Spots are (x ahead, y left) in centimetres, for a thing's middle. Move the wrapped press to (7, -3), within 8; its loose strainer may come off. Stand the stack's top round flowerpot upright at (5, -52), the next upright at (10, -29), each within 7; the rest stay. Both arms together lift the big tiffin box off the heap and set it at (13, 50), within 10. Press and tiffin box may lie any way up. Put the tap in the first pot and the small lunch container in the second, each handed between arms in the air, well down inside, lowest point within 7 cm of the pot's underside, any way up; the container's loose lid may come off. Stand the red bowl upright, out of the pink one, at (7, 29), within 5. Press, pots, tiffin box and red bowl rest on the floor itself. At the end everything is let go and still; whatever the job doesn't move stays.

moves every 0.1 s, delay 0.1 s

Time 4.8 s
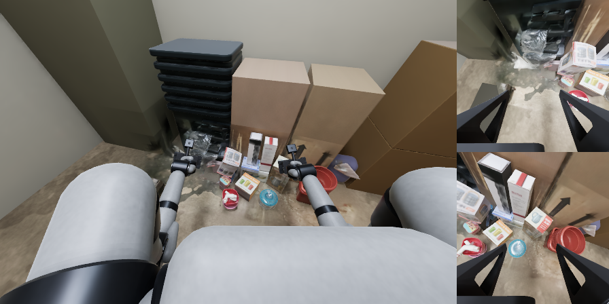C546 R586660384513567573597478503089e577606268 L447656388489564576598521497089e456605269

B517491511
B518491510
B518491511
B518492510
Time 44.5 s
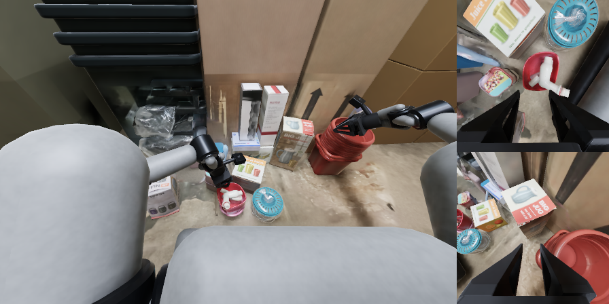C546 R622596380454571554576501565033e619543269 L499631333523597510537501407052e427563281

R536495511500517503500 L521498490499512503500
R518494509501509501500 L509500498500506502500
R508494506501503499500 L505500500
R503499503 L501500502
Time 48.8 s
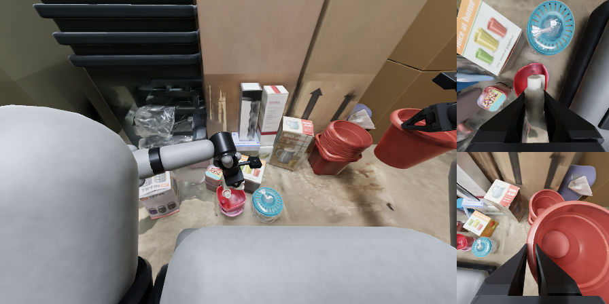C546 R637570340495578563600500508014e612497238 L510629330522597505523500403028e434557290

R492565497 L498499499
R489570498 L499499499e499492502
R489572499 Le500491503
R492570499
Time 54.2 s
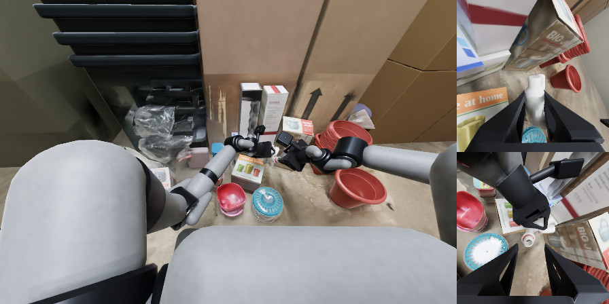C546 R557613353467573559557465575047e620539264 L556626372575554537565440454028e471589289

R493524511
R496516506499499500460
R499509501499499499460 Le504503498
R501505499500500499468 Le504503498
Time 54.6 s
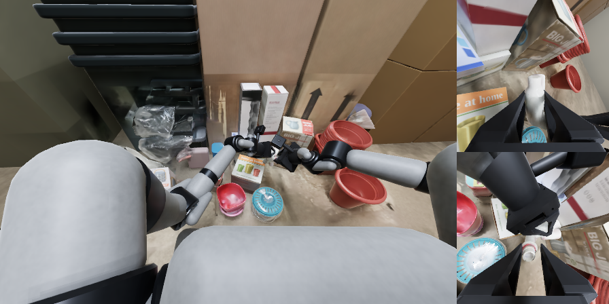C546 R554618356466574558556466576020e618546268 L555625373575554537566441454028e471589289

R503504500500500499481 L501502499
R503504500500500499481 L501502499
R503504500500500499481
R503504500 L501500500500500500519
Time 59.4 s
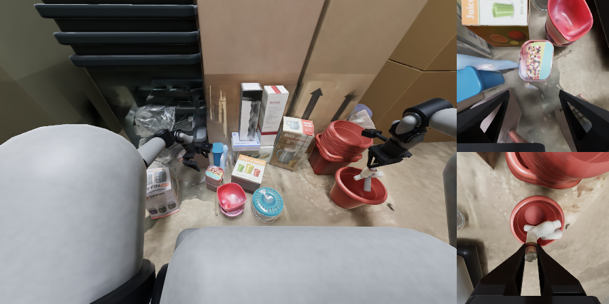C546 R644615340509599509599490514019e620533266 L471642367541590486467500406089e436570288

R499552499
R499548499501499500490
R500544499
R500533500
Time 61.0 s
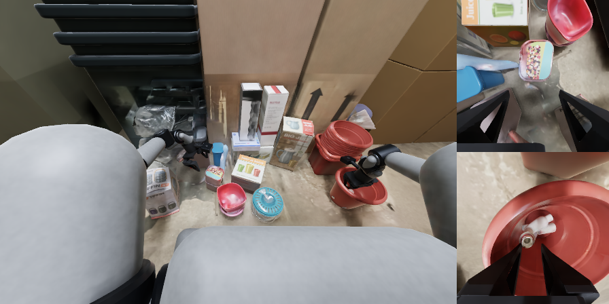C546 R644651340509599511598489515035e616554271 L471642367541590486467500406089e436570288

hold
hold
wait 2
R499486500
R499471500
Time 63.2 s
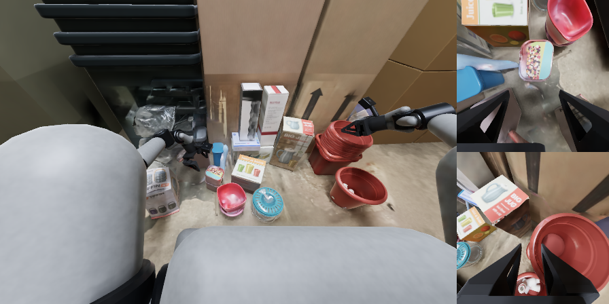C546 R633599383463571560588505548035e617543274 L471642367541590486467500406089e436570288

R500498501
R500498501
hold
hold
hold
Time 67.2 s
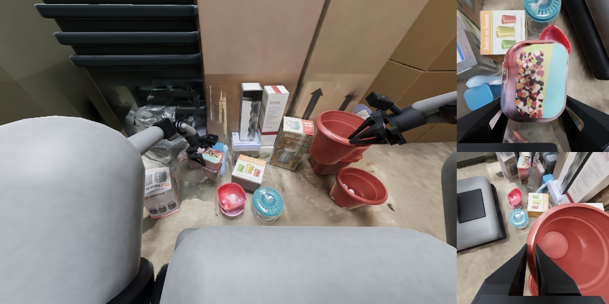C546 R597582335442579519530499595014e617505245 L479627362545587482464499407075e429559287

R486570496 L502498501e500492502
R488569496 L499498503
R492570495 L498500502
R491570495
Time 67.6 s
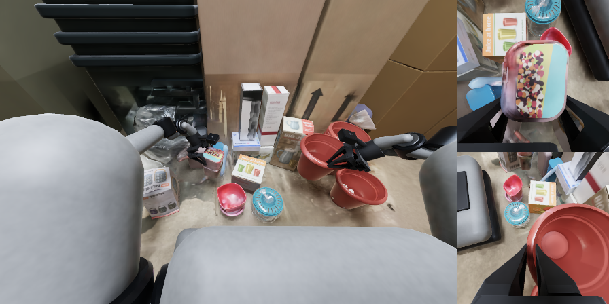C546 R593609335441579519529498596014e621519252 L480626362546587483465500406075e429558287

R489568495
R489566496
R491549498
R494533501
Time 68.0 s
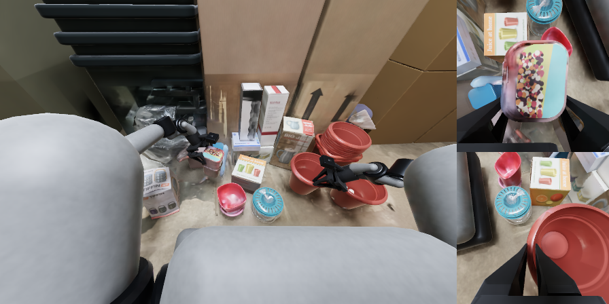C546 R590633332441579517529501596014e623534257 L480626363545587483465500406075e429557287

R497523502
R500518505 Le500494502
R498510502501500500521 Le500494502
R498505501500500500521 L499499501
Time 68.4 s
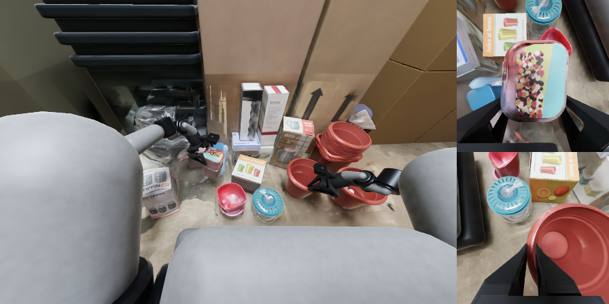C546 R589642333440578518529500596016e622543258 L481627362546587482464500407075e429556288

R500502500500500500517 L498499502
L498501500
hold
hold
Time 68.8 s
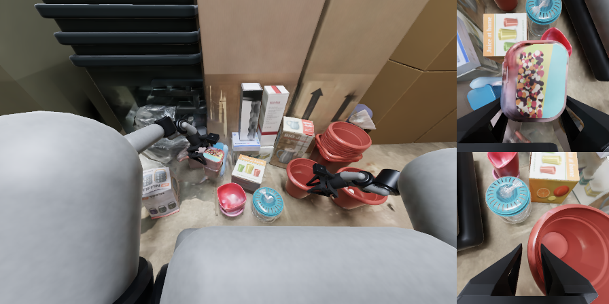C546 R589642333440578518529500596033e622543258 L480626362546587483465500406075e429556288

hold
hold
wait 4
R499485500 L514493496500494496490
R499471501 L527486492500488492490
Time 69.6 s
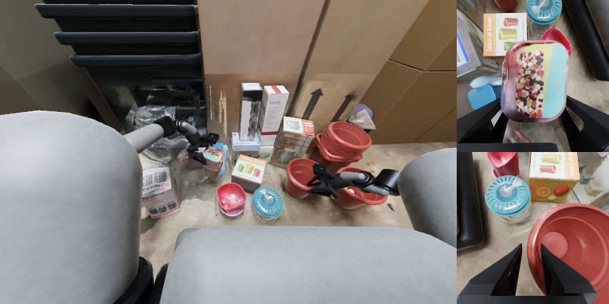C546 R589642333440578518529500596033e622543258 L481625362547587484467501406075e428555287

R494457511501500507500 L543478486500482487490
R490448524503501512500 L549476483499478484490
R480455536505500519500 L551478480499478485490
R475464545506499523500 L550479481498478486490
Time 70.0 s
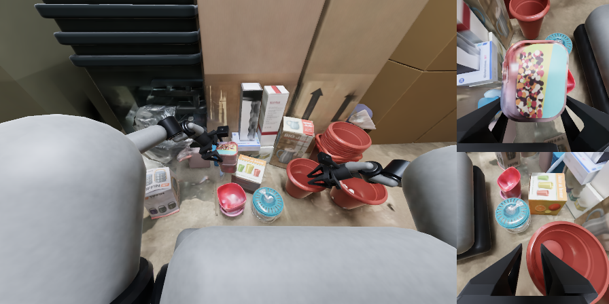C546 R585627338431569519529502596033e622539259 L499615358566575501494506400075e424554282

R465467540505492522526 L554483482498482491490
R456464530504484519526 L557489484497485498490
R457459520503478511540 L562498489496493509490
R460455514503474505533 L568500491495501516490
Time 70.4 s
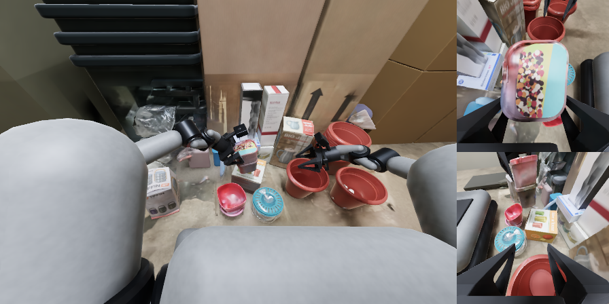C546 R572614351413548509512504599064e619550266 L518611352567573515522500402075e426557283

R470463509503477501519 L553498500498505516490
R478473507502483501500 L536498506500506514490
R489487503500491500500 L516499505500503509490
R496495503 L507499501500501503490
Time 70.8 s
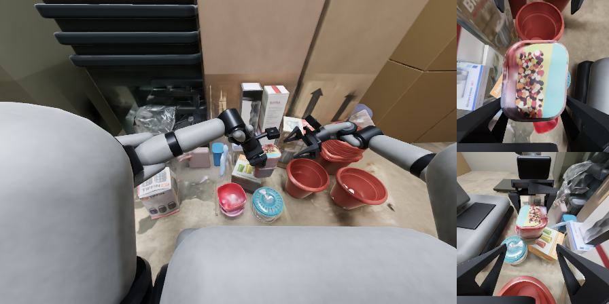C546 R561601354412545484482500598089e614554274 L536613351549587509518500402075e444558297

L504499498
R501498501 L503500499
R500498501 L503500499
R500498501 L503500499
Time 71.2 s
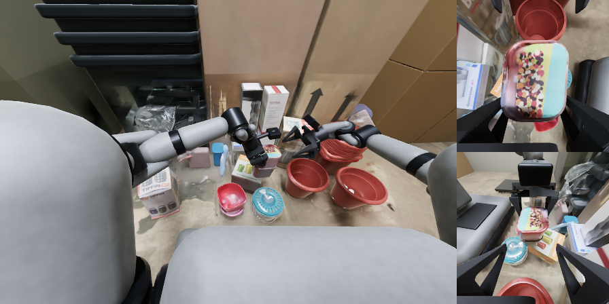C546 R561601354412545484482501598089e614554275 L536613351549587509518500402075e445557298

R500498500 L502500498
hold
hold
hold
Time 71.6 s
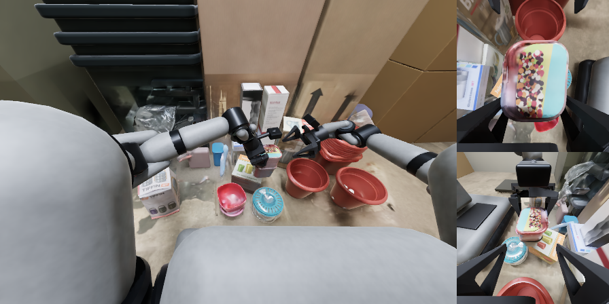C546 R561601354412545484482501598089e614554275 L536613350549587509518500402075e446557299

R488506498500502500500
R475514495
R467519491500502500500
R468520492
R472518492
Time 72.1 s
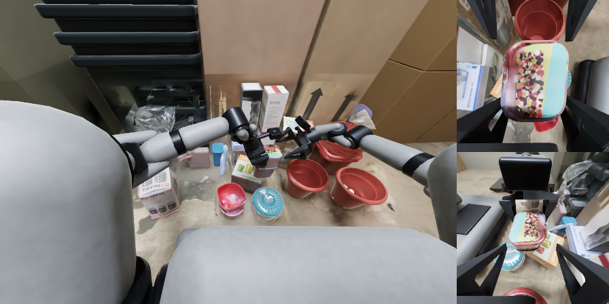C546 R552604354412546488486499599089e613555275 L536613350549587508517500402075e446557299

R476515493
R485509495499500501460
R493505496499500501460
R497503499500501501460
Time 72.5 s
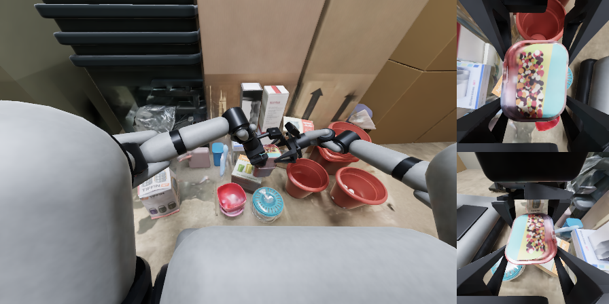C546 R545608352412546487485500599074e612557275 L536613351548587509518501402075e446557299

R498503499500501501460
R498503499500501501460
R498503499500501501460
R498502500 L502500499500501499516
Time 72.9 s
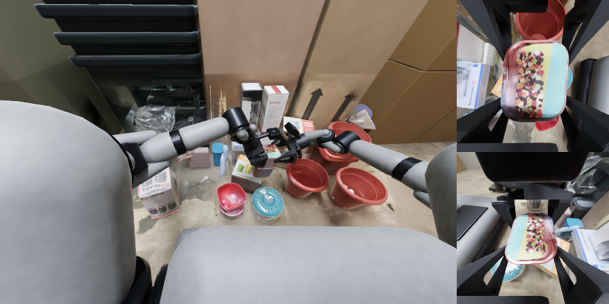C546 R545608352412546487485500599074e612557275 L536613351548587509518500402075e446558298

R499502501 L502499500500501499516
L502499500500501499514
L498502501
L497502502
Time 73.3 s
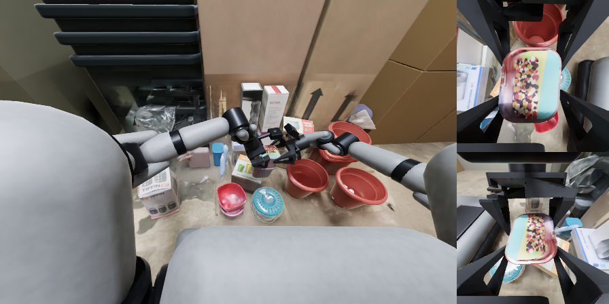C546 R545609352412545489487500599074e612558275 L537612350550586508517500401089e446557298

L497502502
L497502502
R504498500 L490487500
R509496501 L483473498
R525495502500505495490 L478483490502493500500
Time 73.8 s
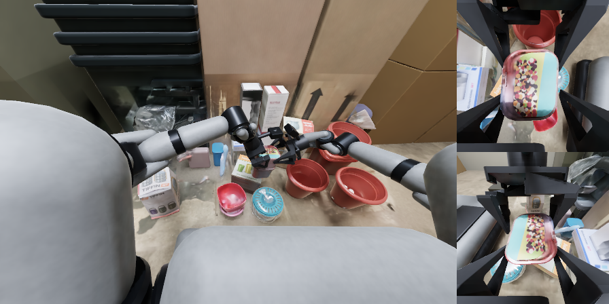C546 R545609351412545487485501599074e614556274 L535607349550586508515500401089e443559297

R541494504500510491490 L476504480503487500500
R555494504500514487490 L481538468502484500500
R558492505500516486490 L486556466502483500500
R560490505500515486490 L484560465501488504480
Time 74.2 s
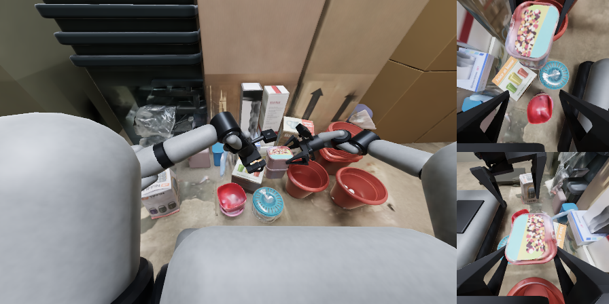C546 R564609352419558501503503600074e618547269 L529615340548585523535506407089e437567289

R560490504500512487490 L479557466500493509479
R558490504501508491490 L469551472500501517460e492497492
R557489506502506493490 L463547475499508522469e493481505
R547490505502503495490 L463533488500508520482
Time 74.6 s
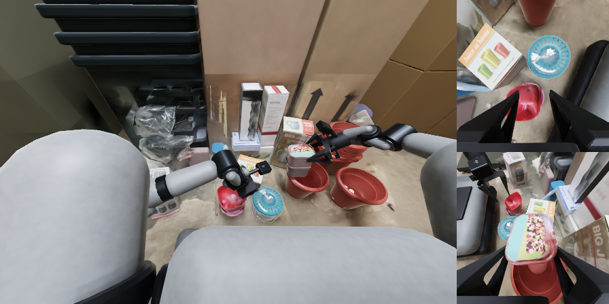C546 R586606353428569510516502599074e621538264 L520637324531593520531509406035e436574282

R534493502 L470521496500506516500
R516495501 L485510499500504508500
R506497502 L494505501500501503500
R500498501 L498500503
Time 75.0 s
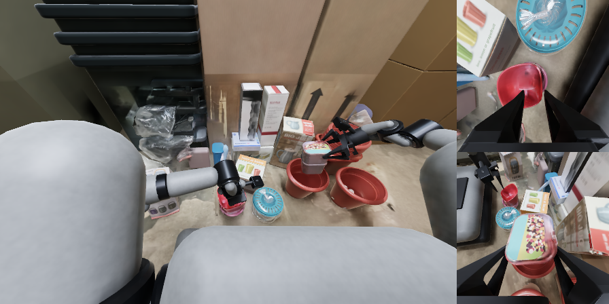C546 R595604354430571511517501599074e621536264 L512643323519597518525513404035e435569284

R500498501 L499500502
R500498502
R500498501 L499501502
R500498501
R501498501
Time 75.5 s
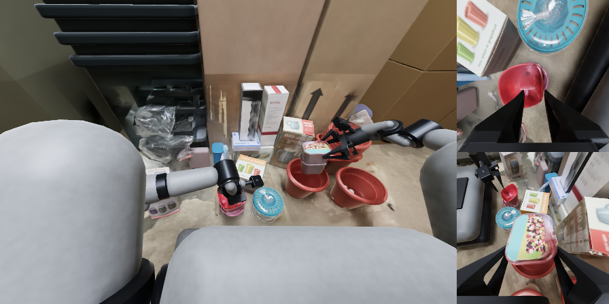C546 R595604354430571511517501599074e621536264 L512643323519597518525513404035e435569284

hold
hold
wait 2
R500516501 L498511497500498501500
R501533502 L497521495500497501500
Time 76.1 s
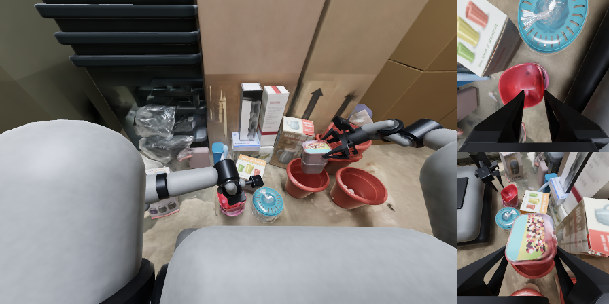C546 R595604355430570512516499599074e621539264 L511643323518597519525514404035e435570283

R501550501 L498530492500496501500
R500558499 L498531493501496500500
R498555501 L502528493
R498551502 L502524496
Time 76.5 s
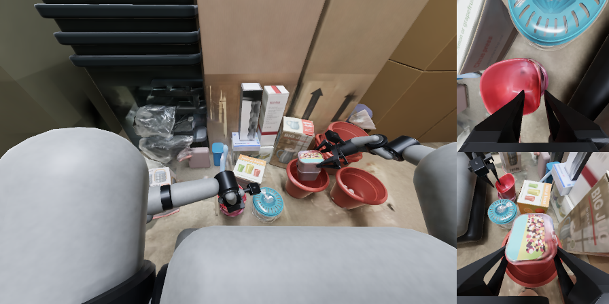C546 R596622355430570511516500599074e619549267 L510654321516597519530514406035e437575281

R497540501 L504519499
R496529500 L504516498
R498522501 L503510497
R499522501 L502504497
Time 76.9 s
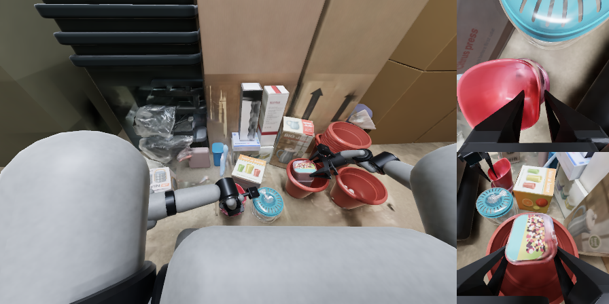C546 R596637355429570512516500599074e613562271 L510662321516597520531514406035e438578280

R499523499 L502500499
R497522499 L502500499
R497514499499499500515 L502501499500500500465
R498507499499499500515 L502501499500500500465
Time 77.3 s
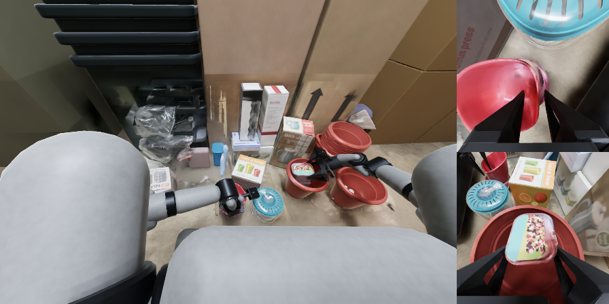C546 R596644355429570511516500599074e610566274 L510661321516597520530514406020e439578279

R500503500500499499513 L501501499500500500480
R502503499
R501503498
R501503498
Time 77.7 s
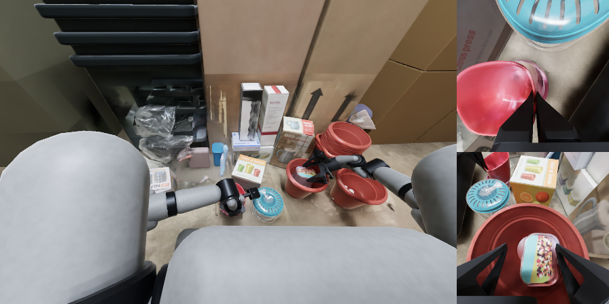C546 R595644355429570511516500599087e610567274 L511661321516597520530515406002e439579280

R500503499
R500502499
hold
hold
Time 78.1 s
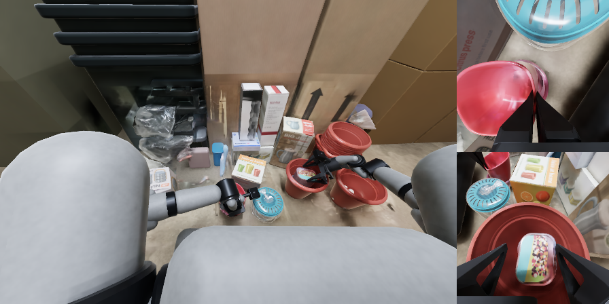C546 R596645355429570511515500599087e610567274 L511661321516597520530515406002e439578279

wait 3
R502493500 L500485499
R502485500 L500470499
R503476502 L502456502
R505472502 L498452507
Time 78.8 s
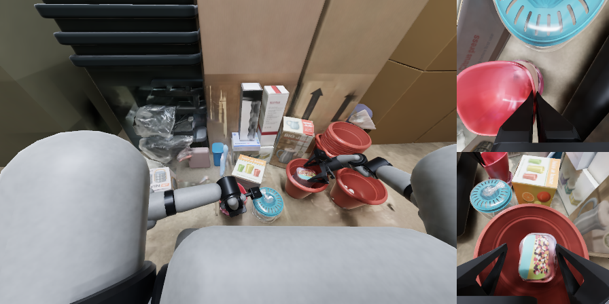C546 R596641354430571510515501599087e612564272 L512653318516597519530513405001e436575279

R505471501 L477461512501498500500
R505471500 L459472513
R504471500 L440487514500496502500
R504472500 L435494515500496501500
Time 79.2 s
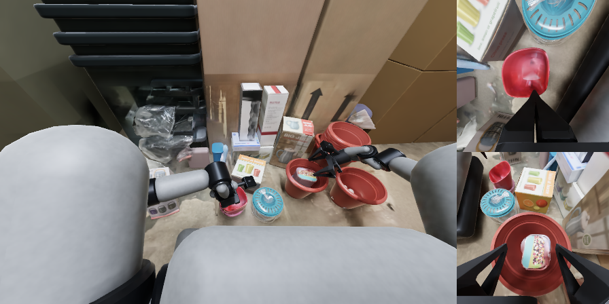C546 R598631354430571510515501599087e616557269 L501642322516597520532515406000e429566278

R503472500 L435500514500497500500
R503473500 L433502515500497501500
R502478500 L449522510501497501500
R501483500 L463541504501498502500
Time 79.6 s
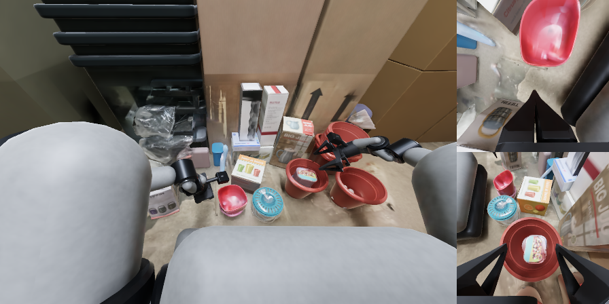C546 R600619355430571511516500599087e619549267 L474645328514597522537515408000e418553271

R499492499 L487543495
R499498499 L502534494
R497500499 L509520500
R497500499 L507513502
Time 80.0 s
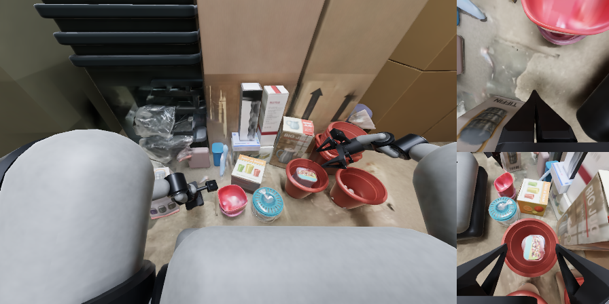C546 R600617355431571511516500599087e620547267 L470660325513597520537514408000e418557269

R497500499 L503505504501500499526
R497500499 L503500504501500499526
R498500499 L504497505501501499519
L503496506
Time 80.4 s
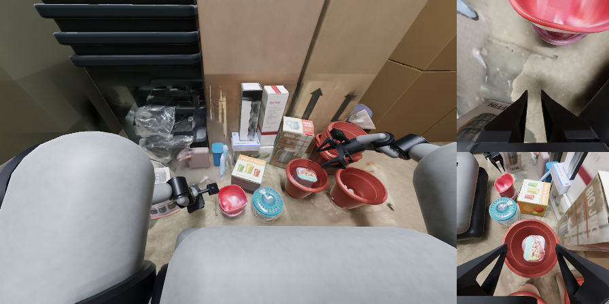C546 R600617355430571511516500599087e620547267 L470662325513597519538513408024e419560270

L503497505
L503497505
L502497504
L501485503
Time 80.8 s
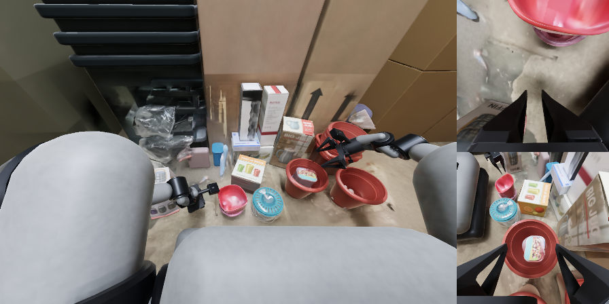C546 R600616355430571511516500599087e620547267 L470662325514597520537514408025e419558270

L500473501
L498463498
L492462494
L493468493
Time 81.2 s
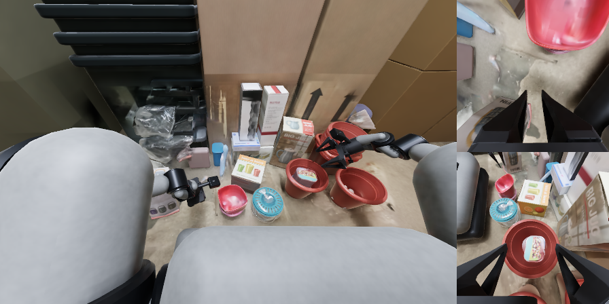C546 R599616355430571511516500599087e620547267 L471648327515596523536516408025e417552269

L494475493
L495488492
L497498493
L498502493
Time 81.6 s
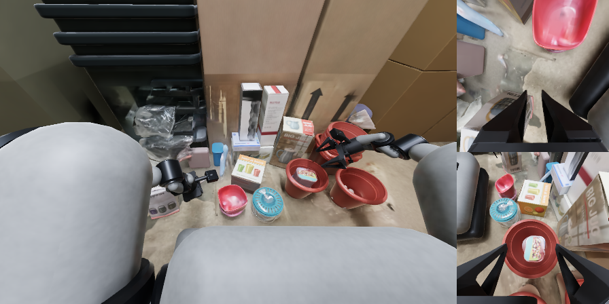C546 R599616355430571511516500599087e620547267 L470641327515596523536517408025e415546268

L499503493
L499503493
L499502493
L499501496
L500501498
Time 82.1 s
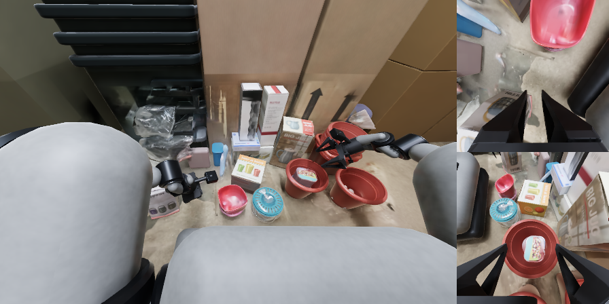C546 R599616355430571511516500599087e620547267 L470642326514597522537515408025e415546268

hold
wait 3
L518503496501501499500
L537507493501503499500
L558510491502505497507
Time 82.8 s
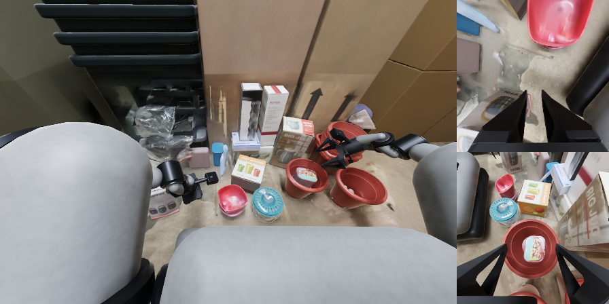C546 R599616355430571511515500599087e620547267 L474643323514597520536514408025e417550269

L566510491503506497507
L567509491503506498506
L566509492503506498500
L554508496503505498500
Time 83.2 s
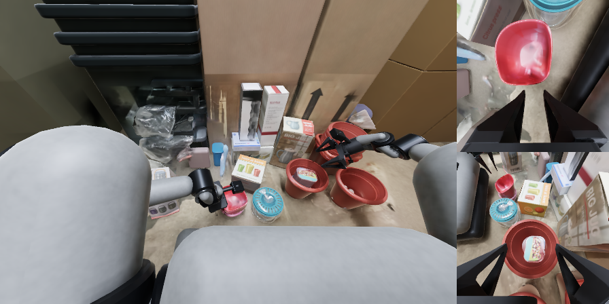C546 R599616355430571511516500599087e620547267 L500647317519596519528514405033e425565275

L543507497503503498500
L522504502503501499500
L508502503
L500500505
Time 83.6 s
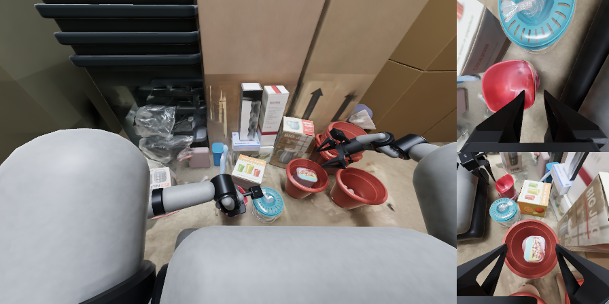C546 R599616355430571511516500599087e620547267 L512648315522596519526513404033e433573278

L498501505
L499500505
L499500505
L499501504
L499501503
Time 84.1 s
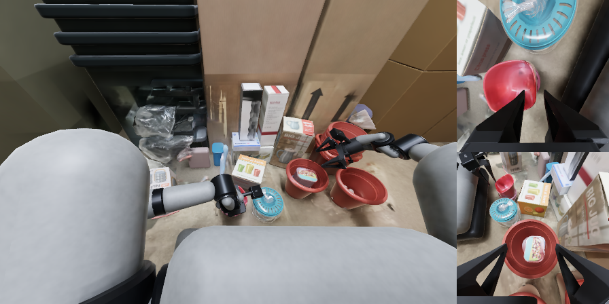C546 R599616355430571511516500599087e620547267 L512648316521596520526515405033e433573278

hold
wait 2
L500510501
L500520501
L502525500
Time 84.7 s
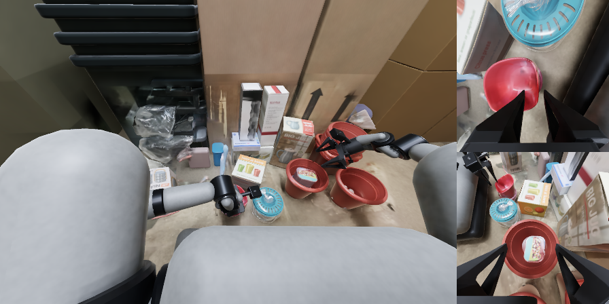C546 R599616355430571511516500599087e620547267 L510653318519596522527517405033e434574278

L506525497
L506524498
L504523498
L505513497499501499467
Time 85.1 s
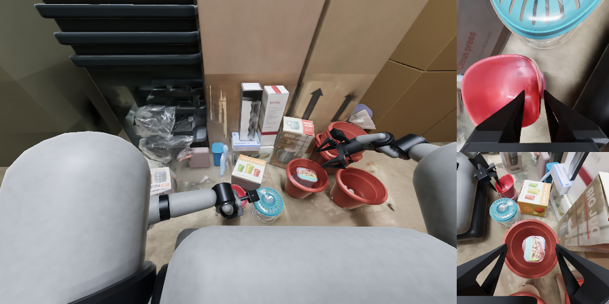C546 R599616355430571511516500599087e620547267 L510662319519595523527517405033e436577277

L505504496499501499467
L504500497499501499482
L504500498
L504500498
